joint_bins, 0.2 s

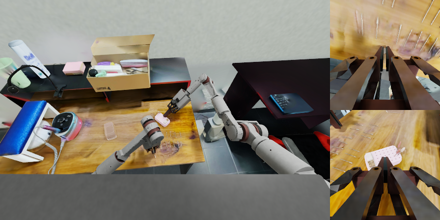R joints 148 -98 -84 -23 33 98 -112, 584 -13 43, -31 63 -71, 90 44 1, 0. L joints -92 -105 152 -107 5 121 -81, 356 55 32, -1 -1 -100, 35 -94 0, 5. Torso joints 625. Base. Head 0 55. Camera 114 -3 765, 58 -1 -82, 0 -100 1

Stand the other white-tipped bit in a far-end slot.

128 128 128 128 128 128 128 0 126 127 129 125 128 133 128 3 128 128 128 128 128 128
